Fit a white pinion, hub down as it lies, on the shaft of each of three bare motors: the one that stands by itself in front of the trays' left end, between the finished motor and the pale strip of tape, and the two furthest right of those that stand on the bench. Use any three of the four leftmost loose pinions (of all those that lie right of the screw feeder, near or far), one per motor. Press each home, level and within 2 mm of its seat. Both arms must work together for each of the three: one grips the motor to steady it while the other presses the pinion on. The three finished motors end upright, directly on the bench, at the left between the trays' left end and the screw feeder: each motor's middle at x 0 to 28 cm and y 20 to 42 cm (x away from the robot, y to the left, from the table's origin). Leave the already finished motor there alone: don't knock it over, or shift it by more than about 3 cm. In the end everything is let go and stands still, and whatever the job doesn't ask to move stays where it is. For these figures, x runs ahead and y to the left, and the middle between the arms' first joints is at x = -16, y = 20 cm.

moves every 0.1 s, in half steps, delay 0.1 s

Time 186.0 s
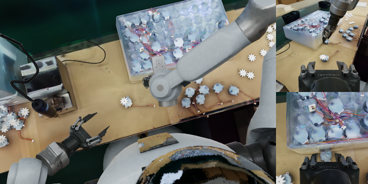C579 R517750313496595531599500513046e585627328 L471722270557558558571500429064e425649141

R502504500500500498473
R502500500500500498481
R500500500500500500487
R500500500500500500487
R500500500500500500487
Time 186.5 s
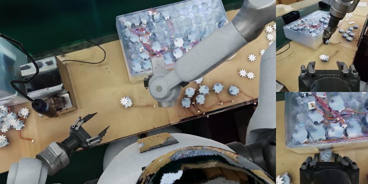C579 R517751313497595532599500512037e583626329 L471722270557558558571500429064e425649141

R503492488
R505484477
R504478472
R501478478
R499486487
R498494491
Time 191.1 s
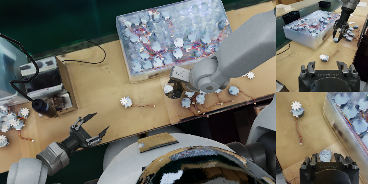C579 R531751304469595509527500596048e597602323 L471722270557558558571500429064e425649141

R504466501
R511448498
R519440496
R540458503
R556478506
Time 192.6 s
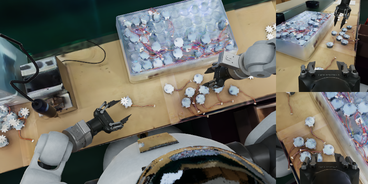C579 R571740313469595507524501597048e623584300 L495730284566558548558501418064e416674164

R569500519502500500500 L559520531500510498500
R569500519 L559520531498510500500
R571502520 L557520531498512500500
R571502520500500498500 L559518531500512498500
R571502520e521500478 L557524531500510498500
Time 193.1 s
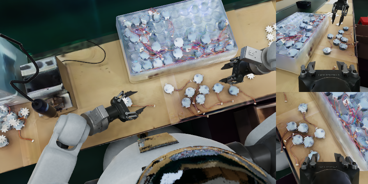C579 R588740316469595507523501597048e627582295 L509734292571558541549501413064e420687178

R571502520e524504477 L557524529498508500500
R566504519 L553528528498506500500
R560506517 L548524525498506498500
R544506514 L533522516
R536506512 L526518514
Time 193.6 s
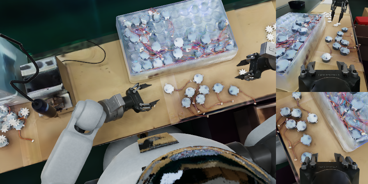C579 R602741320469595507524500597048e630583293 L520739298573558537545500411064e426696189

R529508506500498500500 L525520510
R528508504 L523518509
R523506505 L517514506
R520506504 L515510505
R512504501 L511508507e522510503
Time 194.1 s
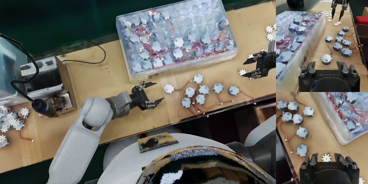C579 R607743322469595507523500597048e631585292 L524743300573558537545500411064e429698191

R510504500 L511506505e522510503
R512504501 L511506505
R514504503 L512510503
R514504503 L513508505
R508504500e510506492 L507504504
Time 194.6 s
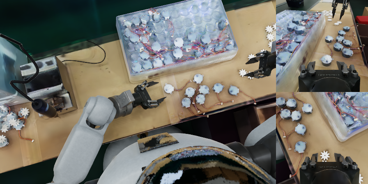C579 R610744322469595507523500597048e632586292 L526745301573558537545500411064e432700192

Re508504492 L504502501
hold
hold
hold
R498514500 L514512503
R497528495 L524522503500496500500
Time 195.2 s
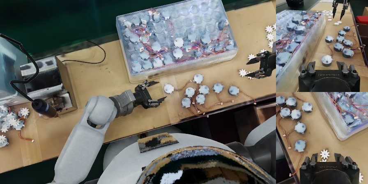C579 R610746321470595507523500597048e633588292 L528746302572558538546500411064e434701193

R495532495 L531526507
R497530497 L537530510500498500500
R498524502 L528524512
R500520502 L521516509
R499510504502498500473 L509508506
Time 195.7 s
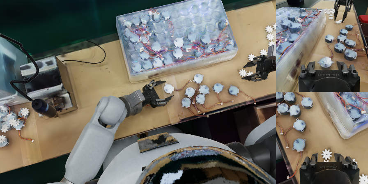C579 R610752321469595507523501597048e635593292 L534752304572558539547501412064e438702194

R500502502502498500473 L503502503
R497500503500500500481
R498500502500500500491
R498500502500500500491
R498500502500500500491
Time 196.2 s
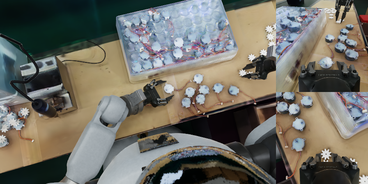C579 R610752321469595507522500597030e635593292 L534752304572558539547500412064e439703195

R498488502 L500500500500500500473
R498476502 L500500500500500500473
R497474497 L500500500500500500482
R495480493 L500500500500500500487
R495490493 L500500500500500500487
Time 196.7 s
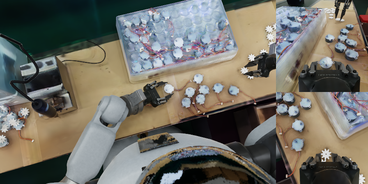C579 R611748322470595508522499597030e634590292 L534752304572558539547501412050e439703195

R495492493 L500500500500500500487
R494488490
R493486492
R493486492
R495486493
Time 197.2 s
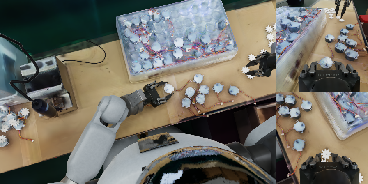C579 R610745322470595508522499597030e633588291 L534752304572558539547501412050e439703195

R495492493
R495498493e506500493
R493500492e506502493
R493500492
R493500492
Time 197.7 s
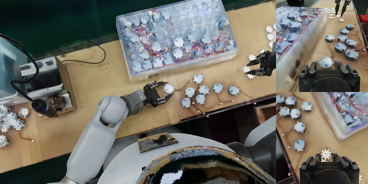C579 R611744322470595508522499597030e633587290 L534752304572558539547501412050e439703195

R495500493
R497500495
hold
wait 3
R488488497
R479476495
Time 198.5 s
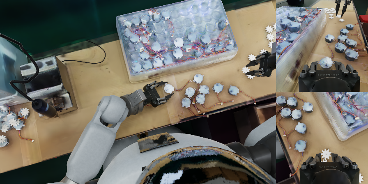C579 R608742321469595507522500597030e632585291 L534752304572558539547501412050e439703195

R457476492502494500490
R441484487502490500490
R432492483500486500490
R429494488500486500490
R429498486500486502490
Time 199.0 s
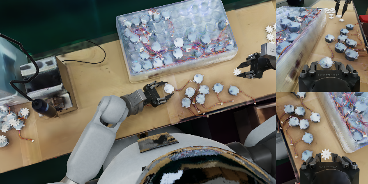C579 R594740317469595504514500599030e630583292 L534752304572558539547501412050e439703195

R430498484500486502490e498508510
R430498484500486500490e498510510
R425498486500486502490
R428498484500486502490
R431498487502486500490
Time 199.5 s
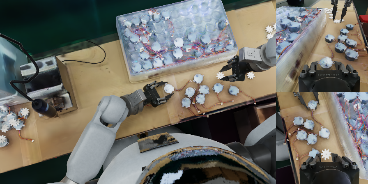C579 R577740314469595501502500600030e627584296 L534752304572558539547501412050e439703195

R430498484500486500490
R428498482500486502490
R430498484500486502490e487518524
R432500483500486500490e486520526
R428500484500486502490
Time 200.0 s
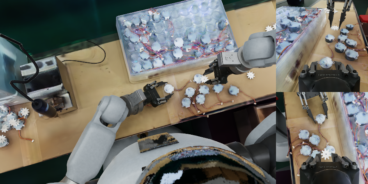C579 R561739310470595497490500600030e622587303 L534752304572558539547501412050e439703195

R428500482500488502490
R432502485500490500490
R440504485500492502490
R455502490e485518519
R465504492
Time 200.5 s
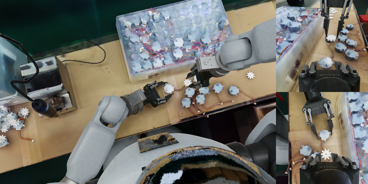C579 R548740307469595495484500599030e616591310 L534752304572558539547501412050e439703195

R464504494
R471504492
R477502493
R480502496
R484500498
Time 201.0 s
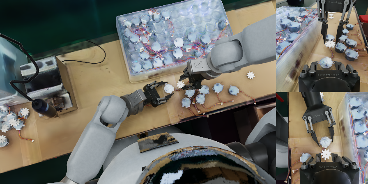C579 R542741306469595495484500599030e613594313 L534752304572558539547501412050e439703195

R486500499
R484502498
R484502497
R484502497
R490500498
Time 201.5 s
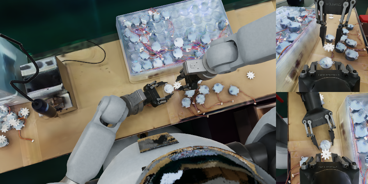C579 R539741305469595495484500599030e611595314 L534752304572558539547501412050e439703195

R494500499
hold
hold
hold
hold
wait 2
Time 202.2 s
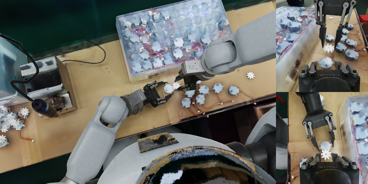C579 R538741305469595495484500599030e610596316 L534752304572558539547501412050e439703195

hold
R480502496
R465504492
R471504492
R477504491
R477506493
R479504493
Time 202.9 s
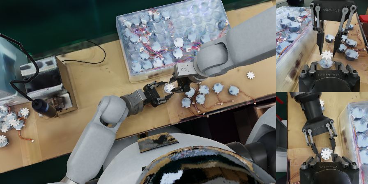C579 R531742303469595495484500599030e606598318 L534752304572558539547501412050e439703195

R488506497
R492508500
R495512503
R500514508
R502510509
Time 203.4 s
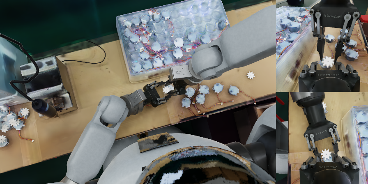C579 R529744301469595494483501599030e604600320 L534752304572558539547501412050e439703195

R501510513
R501514513
R503516513
R500500500500500500490
R500500500
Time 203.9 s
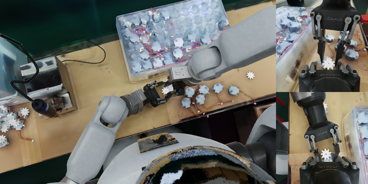C579 R528745300468594494483501599030e604601320 L535752304572558539547501412050e439703195

R503492503
R502494502
R502496502e503496497
hold
hold
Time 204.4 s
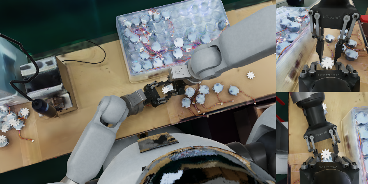C579 R528744301468595494483501599030e604600320 L535752304572558539547501412050e439703195

R503500503
R507500506502500500490
R508500510
R508500508502502498490
R505500505
hold
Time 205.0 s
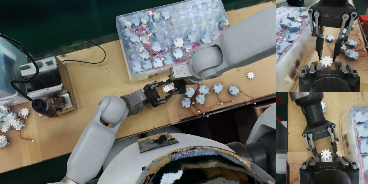C579 R530744302469595495484499599030e604600320 L535752304572558539547501412050e439703195

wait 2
R502504500
R500508502
R500510500
R500510502
R502510502
R500508500
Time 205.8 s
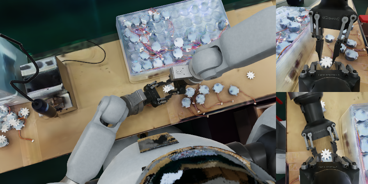C579 R530745302469595496484499599030e604601320 L535752304572558539547500412050e439703195

R500508502
R500510502
R500508500
hold
hold
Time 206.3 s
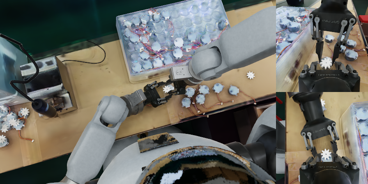C579 R530746302469595496484499599030e604602321 L535752304572558539547500412050e439703195

hold
R498500502500500500514
R500498500500500500511
R500500500500500500508
hold
R502482502
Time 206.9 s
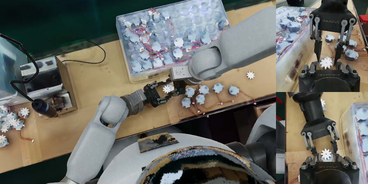C579 R530746302469595496484499599039e605600319 L535752304572558539547501412050e439703195

R504464501
R522458501500504502500
R543460499500506502500
R560478499499510504500 L498482498
R564492498499514506500 L495464495
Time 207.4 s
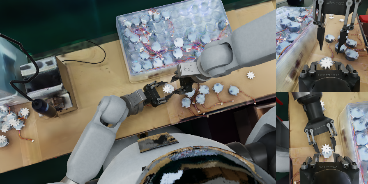C579 R539738303466594497489499599040e616595311 L534750304571558539548500412050e438702194

R571500495499516504500 L490442492
R568498497499514504500e578502433 L487432487
R566498496499514504505e577502429 L473448476
R566500500501516506505 L459468464
R566500498501514506500 L450488456
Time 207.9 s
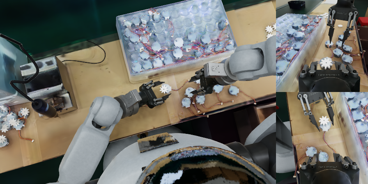C579 R554738302462593500499500600044e631593297 L527740300571558539548501412050e433699190

R569500501499514504500 L450492456e480470444
R572502508502514502500 L448496456e482468443
R574504510503516503500e523482452 L446498457
R574504506501516504500e515480460 L446496457
R574504506501514504500 L448498456
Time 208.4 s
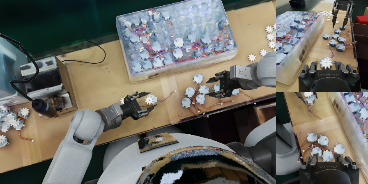C579 R572738301457590505512501599044e638589285 L512739288571558539548501412050e425689175

R578504507502514500500 L448498456498502500490
R580506508502514500500 L448498456
R578506507502514502500 L446498457
R581508506502514502500 L448498456
R576510507502514500500 L453514461
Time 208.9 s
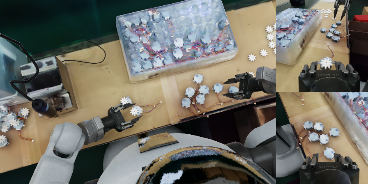C579 R588739301454588510522501597044e638586282 L499739278572558539547500412050e419679166

R569512505502512500500 L464526467
R544508506502508500500 L478526479e503488484
R530506505 L490528492e509504496
R517502506502504500500 L498528498
R515502505 L501530496
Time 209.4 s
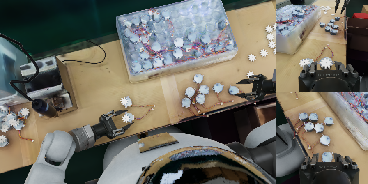C579 R598741301454588513528501596044e639586281 L494746274572558538547500412050e418674162

R513502505 L502522498
R513502505 L502518498
R509502504 L502512498
R505502503 L502512498
R505502503 L502512498
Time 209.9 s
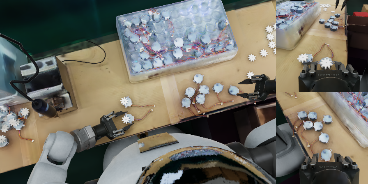C579 R599741301454588513529500596044e639586281 L494750274572558538547500412050e419675163

R505502503 L502514498
R503500503 L502514498
R503500503 L504508501
R503500503 L502502498
hold
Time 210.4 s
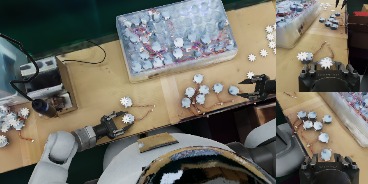C579 R600741301455588514529500596044e639586280 L494752274572558538547500412050e419676163

hold
hold
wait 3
R496516501500504500500 L500502498500502500514
R493530503 L500502498500502500513
R489536502 L500502500500502500510
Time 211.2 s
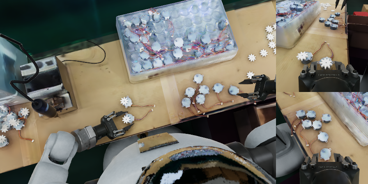C579 R599745302455588514531500595044e641590279 L494752273572558538547500412060e419676163

R490536506
R491530504
R493522503
R496512501500502500478
R498504502500502500478
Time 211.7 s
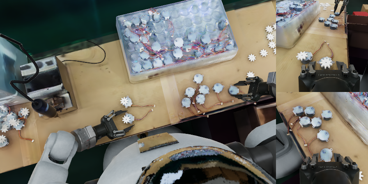C579 R598751302455588515531500595039e645596278 L494752274572558538546500411061e419676163

R498500502500500500485
R498500502500500500487
R498500502500500500487
R498500502500500500487
R498492502 L489490493
R498484502 L478482487
R498472500 L470466485
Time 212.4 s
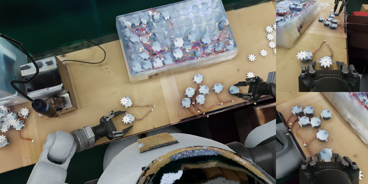C579 R598749303456588516532499595037e644594278 L491750272572558537546500411061e417673162

R493466494 L469454485
R493466494 L474448488
R493468494 L479448491
R493476494 L487460493
R493484494 L493472496
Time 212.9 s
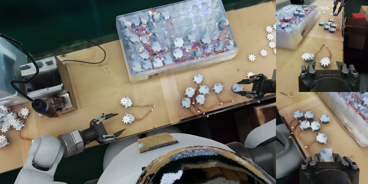C579 R598742303456588515532499595037e640588280 L485739269572558538546500411061e413666158

R493492494 L498486498
R495496497 L500494500
R495496497
R495496497
R495498497
R493498494
R495498497
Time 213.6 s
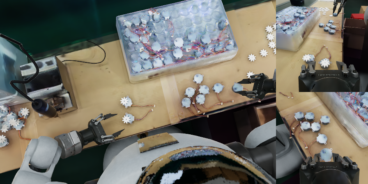C579 R598741303455588515532500595037e639586280 L485738269572558538546500411061e413664157

hold
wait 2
R480494498
R464488496
R442484495500502502490
R431484495
